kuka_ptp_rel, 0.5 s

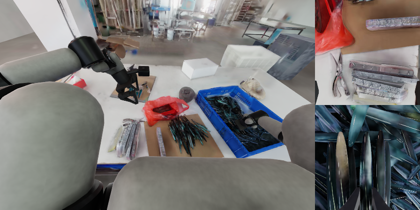R joints -16 55 -20 -71 20 37 -19, 488 -535 51, 37 -21 -90, 27 -91 32, 11. L joints -28 77 -13 -145 24 51 -70, 429 149 356, 4 -42 -91, -100 -10 0, 89. Torso joints 689. Base. Camera 65 62 676, 69 -2 -72, 1 -100 4

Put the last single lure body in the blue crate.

R: PTP_REL {A1 -0.01, A2 -0.01, A3 0.01, A4 0.00, A5 0.00, A6 -0.05, A7 0.00}
R: GRIP(50.2)
L: GRIP(89.6)
